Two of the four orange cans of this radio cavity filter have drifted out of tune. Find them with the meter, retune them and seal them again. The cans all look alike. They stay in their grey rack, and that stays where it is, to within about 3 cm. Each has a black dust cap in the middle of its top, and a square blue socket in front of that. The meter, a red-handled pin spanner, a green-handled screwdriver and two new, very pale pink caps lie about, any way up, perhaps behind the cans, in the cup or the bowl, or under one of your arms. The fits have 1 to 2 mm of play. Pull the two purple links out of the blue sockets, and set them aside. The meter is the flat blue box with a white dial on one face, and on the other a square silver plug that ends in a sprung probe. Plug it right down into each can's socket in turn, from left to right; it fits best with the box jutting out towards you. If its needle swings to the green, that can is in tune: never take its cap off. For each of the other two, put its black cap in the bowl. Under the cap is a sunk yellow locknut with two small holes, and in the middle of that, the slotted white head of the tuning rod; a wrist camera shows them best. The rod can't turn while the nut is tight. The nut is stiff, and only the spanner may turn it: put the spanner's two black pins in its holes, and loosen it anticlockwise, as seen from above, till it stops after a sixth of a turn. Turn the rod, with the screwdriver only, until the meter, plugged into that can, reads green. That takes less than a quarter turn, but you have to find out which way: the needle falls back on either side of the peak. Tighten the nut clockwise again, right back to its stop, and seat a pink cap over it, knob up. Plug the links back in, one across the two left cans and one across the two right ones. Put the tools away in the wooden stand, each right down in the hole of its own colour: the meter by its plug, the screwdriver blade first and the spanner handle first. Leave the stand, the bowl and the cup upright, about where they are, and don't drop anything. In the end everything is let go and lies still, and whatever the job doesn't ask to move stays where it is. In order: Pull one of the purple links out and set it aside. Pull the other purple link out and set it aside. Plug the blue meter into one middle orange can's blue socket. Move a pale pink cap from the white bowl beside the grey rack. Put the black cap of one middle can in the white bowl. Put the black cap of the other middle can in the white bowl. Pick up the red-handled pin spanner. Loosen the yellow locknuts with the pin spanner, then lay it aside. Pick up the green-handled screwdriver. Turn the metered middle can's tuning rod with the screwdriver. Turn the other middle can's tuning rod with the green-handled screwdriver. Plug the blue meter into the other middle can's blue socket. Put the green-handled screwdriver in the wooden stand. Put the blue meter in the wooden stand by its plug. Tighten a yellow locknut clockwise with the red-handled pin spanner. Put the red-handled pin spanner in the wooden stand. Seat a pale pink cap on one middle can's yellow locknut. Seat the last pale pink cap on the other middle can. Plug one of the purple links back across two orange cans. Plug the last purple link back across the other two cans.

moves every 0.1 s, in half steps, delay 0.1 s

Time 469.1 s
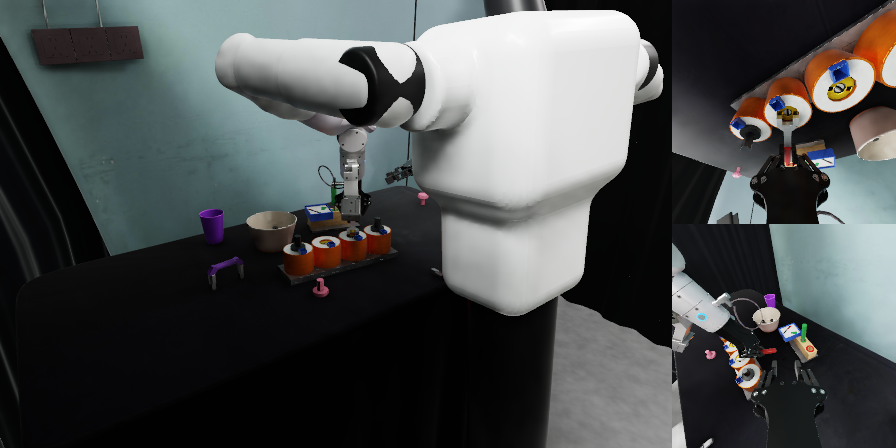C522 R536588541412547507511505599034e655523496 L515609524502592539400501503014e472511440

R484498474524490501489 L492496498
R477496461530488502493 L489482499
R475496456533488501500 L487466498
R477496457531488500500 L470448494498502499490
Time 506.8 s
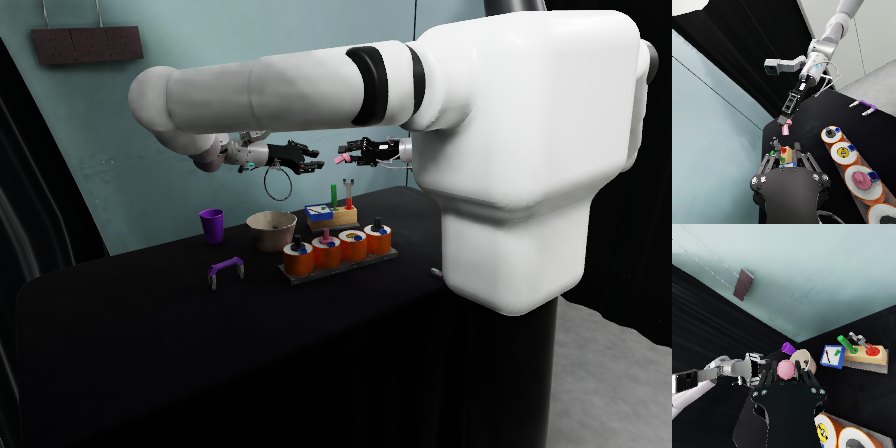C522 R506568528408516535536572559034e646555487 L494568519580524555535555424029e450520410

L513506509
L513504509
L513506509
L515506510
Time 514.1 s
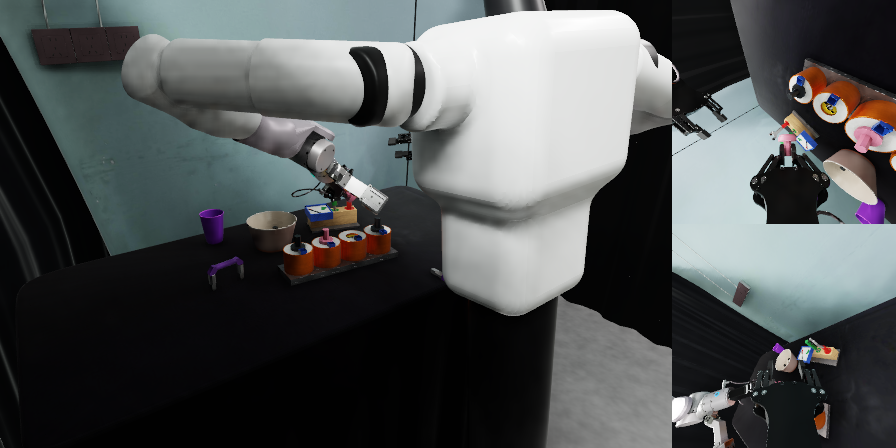C522 R538567539408516535535572559049e668530482 L510589516524558578441572464014e450510410

L512518486502506537490
L510518485499506538490
L510518485498508539490e521490538
L509518487498508539490e523496539
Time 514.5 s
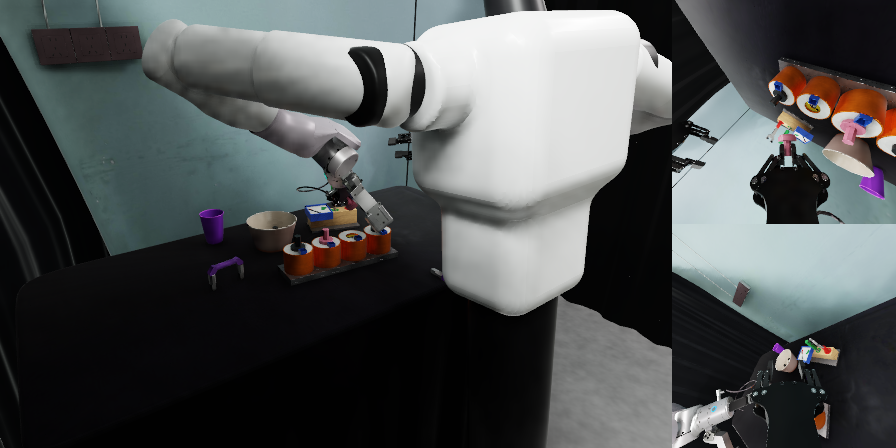C522 R538567539408516535535572559049e668530482 L511592513510562578422553467014e454506418

L508520484497506537490
L511520483496506538490
L509516487496506538490
L509516487494508538490e537498546
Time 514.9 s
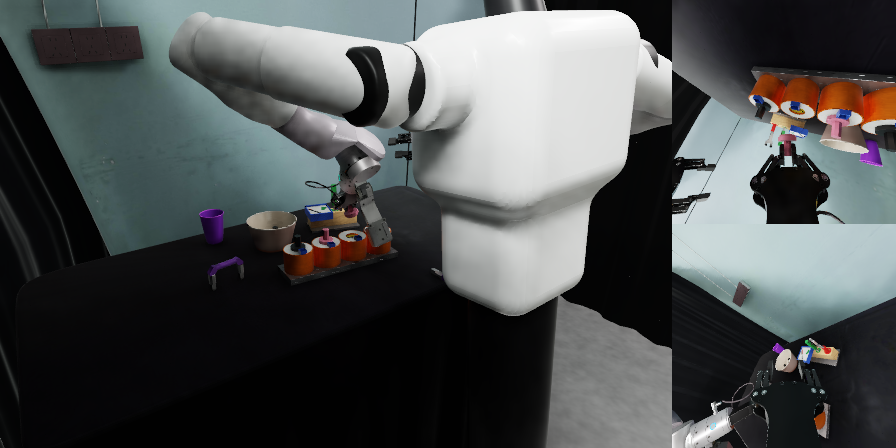C522 R538567539408516535535572559049e668530482 L511596510494564576409529469014e460503427

L507518486493508537490e534506540
L509524487492506529490
L508522493495506522490
L502520496496504516490e512526515
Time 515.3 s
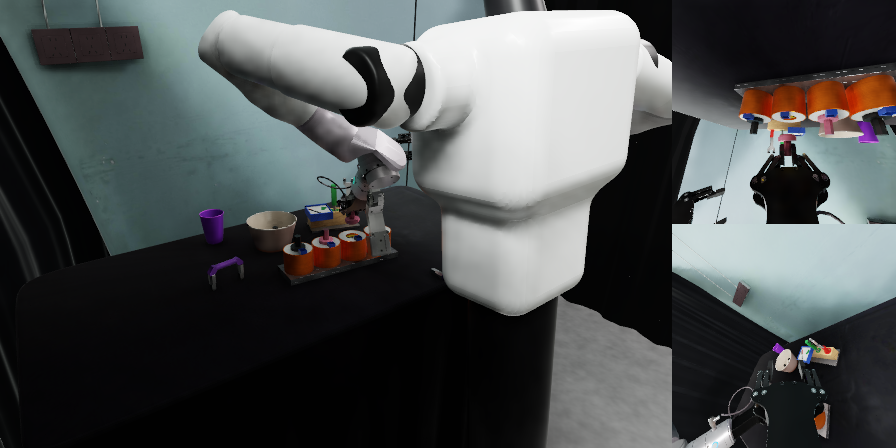C522 R538567539408516535535572559049e668530482 L513600508482565574404503473014e467504436

L499516497497500510490e498532504
L499516497
L500516500
L500516500
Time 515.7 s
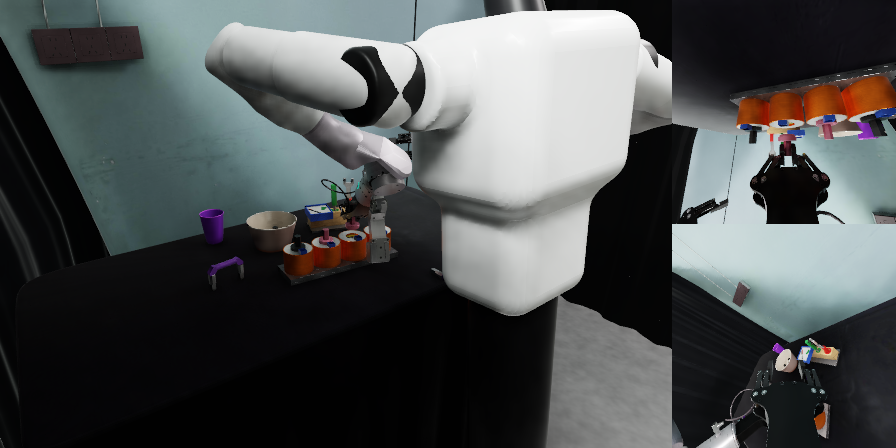C522 R538567539408516535535572559049e668530482 L513602507479565574404499474014e468507437

L498516499e492530494
L498510499e490526493
L496508498
hold
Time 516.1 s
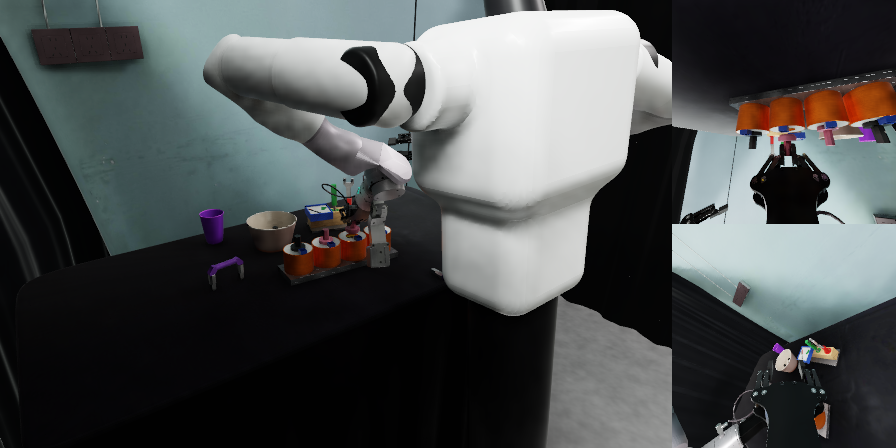C522 R538567539408516535535572559049e668530482 L513604507479565574403499474014e468511436

hold
hold
L498506499
L500510496496500498490
L500510496
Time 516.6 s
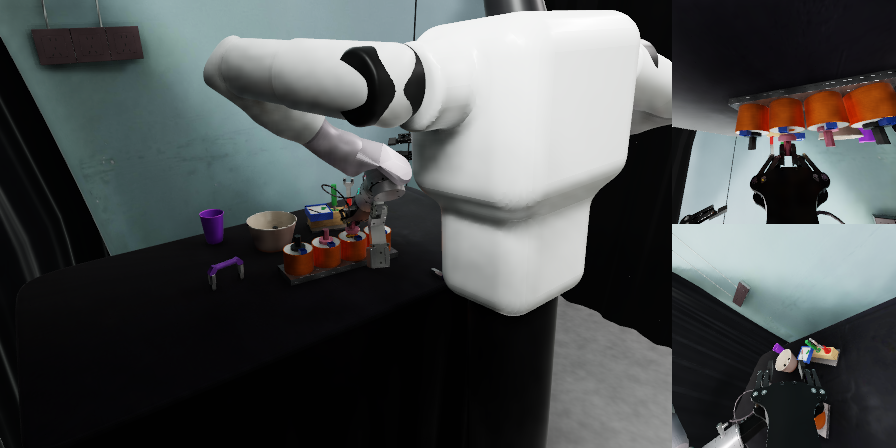C522 R538567539408516535535572559049e668530482 L513605507479565573404499474014e467511436

L498508499e491518491
L500510500e491524491
L498514499
L498510499
